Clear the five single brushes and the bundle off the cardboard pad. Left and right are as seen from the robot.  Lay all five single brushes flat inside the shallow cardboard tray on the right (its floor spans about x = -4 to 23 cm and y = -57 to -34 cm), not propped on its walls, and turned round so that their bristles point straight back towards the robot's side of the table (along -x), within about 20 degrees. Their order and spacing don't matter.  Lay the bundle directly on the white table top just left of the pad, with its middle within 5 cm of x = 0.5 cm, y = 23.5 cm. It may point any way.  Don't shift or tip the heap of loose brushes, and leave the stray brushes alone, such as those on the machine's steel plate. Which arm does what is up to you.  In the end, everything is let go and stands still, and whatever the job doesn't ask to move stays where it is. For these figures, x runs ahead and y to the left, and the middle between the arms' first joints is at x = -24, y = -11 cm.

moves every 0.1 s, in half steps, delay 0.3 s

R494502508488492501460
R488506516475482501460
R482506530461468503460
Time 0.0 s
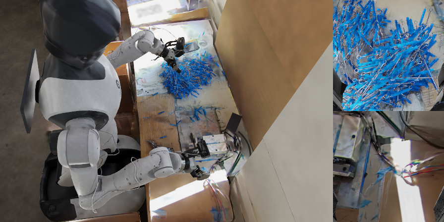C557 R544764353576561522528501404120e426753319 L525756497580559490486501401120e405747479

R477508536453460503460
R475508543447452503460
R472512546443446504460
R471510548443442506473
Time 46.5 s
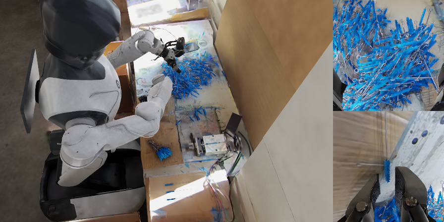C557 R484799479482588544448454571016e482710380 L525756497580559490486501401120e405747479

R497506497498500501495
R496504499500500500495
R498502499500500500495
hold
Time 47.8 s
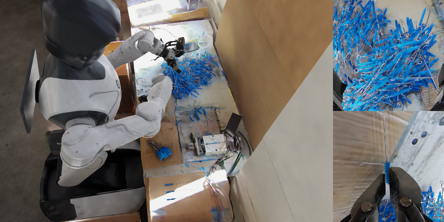C557 R484797477482589542448455573004e484708377 L525756497580559490486501401120e405747479

R516472378473566527500e536526389
R511486382475570528500
R510496380474570524500
R522498364466578520500e526466411
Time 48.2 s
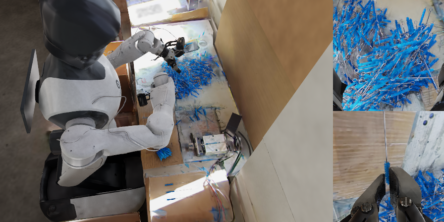C557 R487786460485592535478462590004e494705362 L525756497580559490486501401120e405747479

R525500345462586520500e522464404
R523500332460594520500e518456399
R524500322458598519500e513452396
R523500318457598517500e505458396
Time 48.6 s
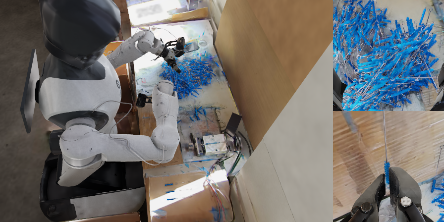C557 R490785442485595529523475594004e498702347 L525756497580559490486501401120e405747479

R523498331460592512500e495472399
R521498358469580507500
R517498376474576504500
R517498374473576502500
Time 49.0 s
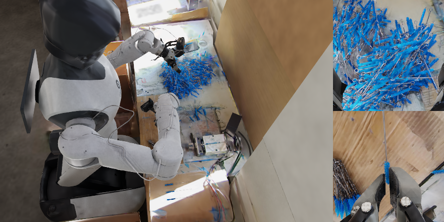C557 R494785411487598513577502564004e500696329 L525756497580559490486501401120e405747479

R517498374475576499500
R517498376476576497500
R517500374475576493500
R517498374474576491500
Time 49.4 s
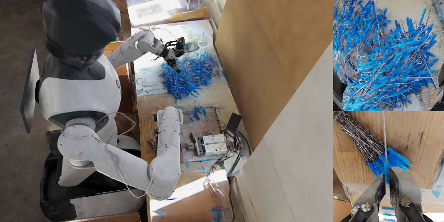C557 R498785384489599500599511511004e496693312 L525756497580559490486501401120e405747479

R515498375476576490500
R517498376478576488500e460476441
R517500376476576484500e459474445
R519498375475576480500
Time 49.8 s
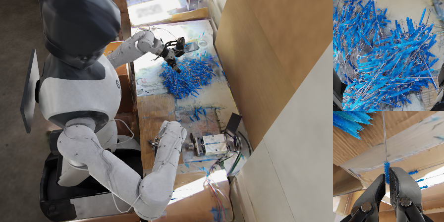C557 R502785359491599487590502455004e489691298 L525756497580559490486501401120e405747479

R517502380479572479500
R516508385481568478500
R513528404484556482500
R513546423487544485500
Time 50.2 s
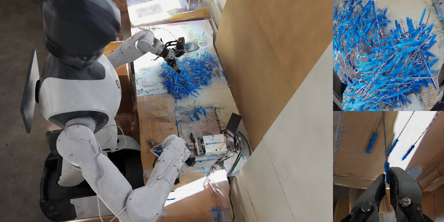C557 R506785333493597475552482417004e481688287 L525756497580559490486501401120e405747479

R503550453492526494500
R498546478495512497500
R498534494
R498526501
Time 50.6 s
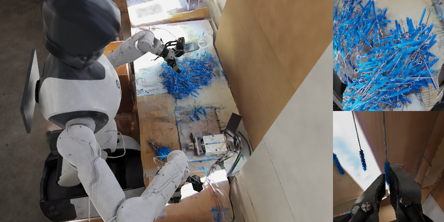C557 R509791316495594467517469407004e475690281 L525756497580559490486501401120e405747479

R501516502
R501512502
R501506502
hold
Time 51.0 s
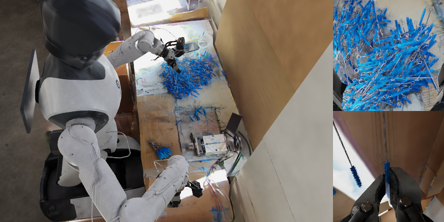C557 R508797314495594466513467407004e475693282 L525756497580559490486501401120e405747479

hold
hold
hold
hold
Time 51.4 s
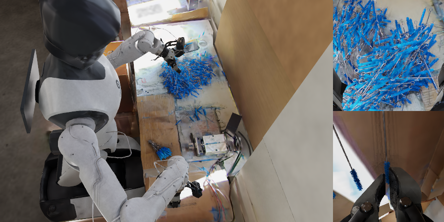C557 R508798314495594466513467407004e475694282 L525756497580559490486501401120e405747479

hold
R501500502500500500514
R500500500500500500510
R500486500500500500506
R500474500
R501448516505492503500
R498428534507482504500
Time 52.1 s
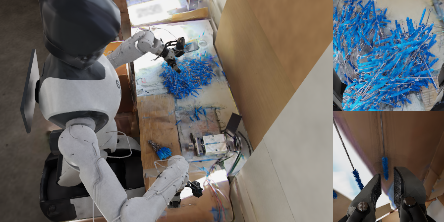C557 R508798314494594466513467407014e476694283 L525756497580559490486501401120e405747479

R497440580513460509500
R492462615519442513500
R488484637520432513500
R489494639522430510500
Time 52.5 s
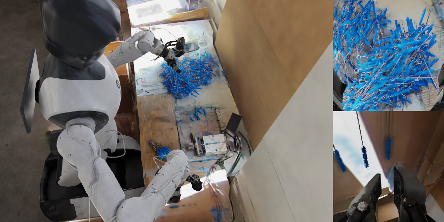C557 R508788320494595469524471407014e476690282 L525756497580559490486501401120e405747479

R485500640522428510500
R483500641521428508500
R485500640520428504500
R487500638520428503500e548500584
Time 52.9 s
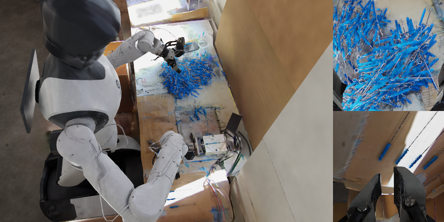C557 R506785346498598482566488426014e485689292 L525756497580559490486501401120e405747479

R487500638518428499500e543500587
R488500637517430495500
R489500639517430493500
R487500639517428493500
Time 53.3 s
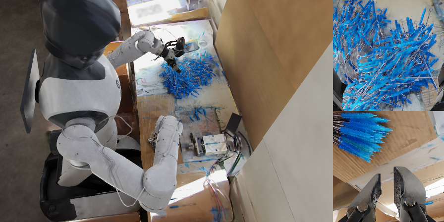C557 R503785375500600496595499469014e494690307 L525756497580559490486501401120e405747479

R487500639516428489500
R488500637517430487500e507526588
R487500638516430485500e501532587
R485500640516432483500
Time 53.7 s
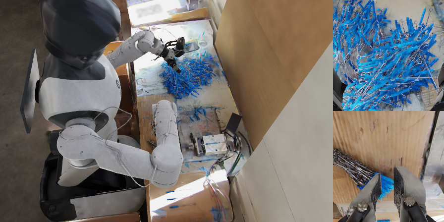C557 R500785403503600510598495520014e500691325 L525756497580559490486501401120e405747479

R485500640515432479500
R487500638514432477500
R488506635512434476500e476522595
R490508634511436474500e467524593
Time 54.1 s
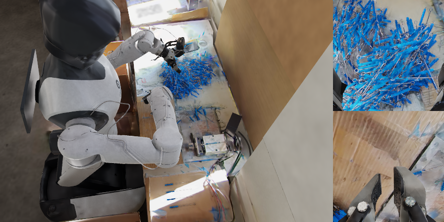C557 R498784432506597524574480564014e500695344 L525756497580559490486501401120e405747479

R492518619510448478500
R497528603508456479500
R508542569504474484500
R509548545502486491500
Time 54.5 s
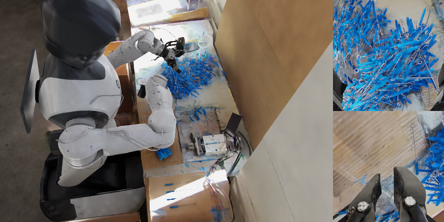C557 R495785460508593536532463587014e496698363 L525756497580559490486501401120e405747479

R511540522
R509530510e483528511
R507516502e492522500
R500506500
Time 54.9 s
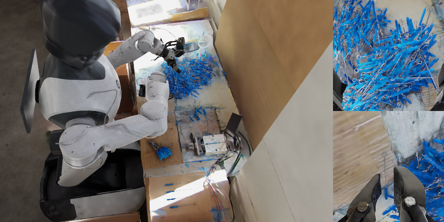C557 R496792473509591541513458590014e489701375 L525756497580559490486501401120e405747479

hold
hold
hold
hold
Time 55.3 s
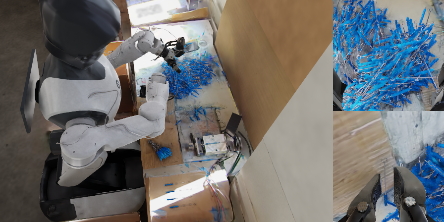C557 R496795474510591541512458590014e487704376 L525756497580559490486501401120e405747479

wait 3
R504504501500502500494
R509508503500502500494
R509508503
R506508505
R506510505
R507510504
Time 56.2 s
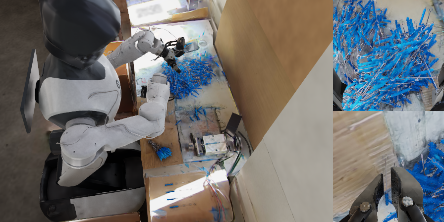C557 R498796474510591541513458590008e487705376 L525756497580559490486501401120e405747479

R505506503
R503508503e494516500
R501510504e492520500
R497510503
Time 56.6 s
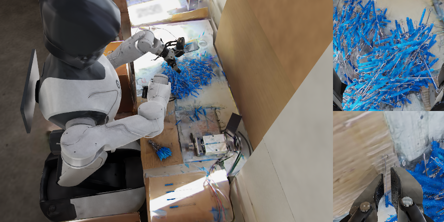C557 R500798474510591541513458590008e485706377 L525756497580559490486501401120e405747479

R500508500
R498506501
R498506501
R499504502
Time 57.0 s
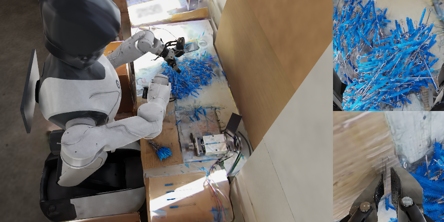C557 R500799475510591541513458590008e484708377 L525756497580559490486501401120e405747479

hold
hold
R498502499
R498502499
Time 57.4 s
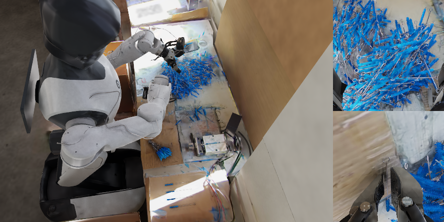C557 R500800475510591541513458590008e484708378 L525756497580559490486501401120e405747479

R498502501
R498502501
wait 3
R498504499500500500495
R498504499500500500495
hold
hold
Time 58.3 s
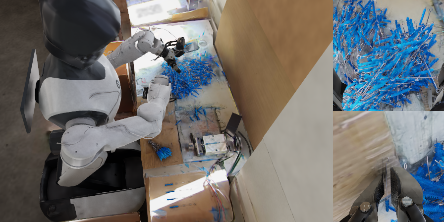C557 R500800475510591541513458590005e484708378 L525756497580559490486501401120e405747479

hold
hold
R496500499
R492500500
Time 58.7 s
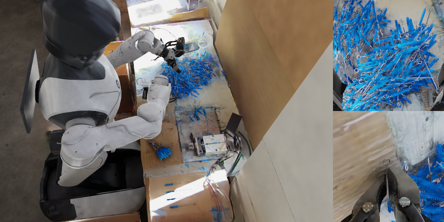C557 R500800475510591541513458590001e484708378 L525756497580559490486501401120e405747479

R483500499
R475500499
R465500496
R459498495
R451498490
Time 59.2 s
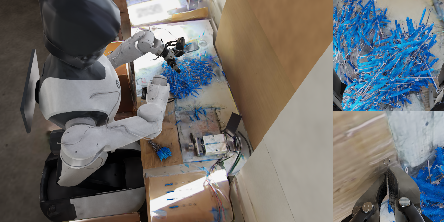C557 R498800475511590541513458590001e484709377 L525756497580559490486501401120e405747479

R446498487e506522477
R449498482e507524473
R450496479
R461496480
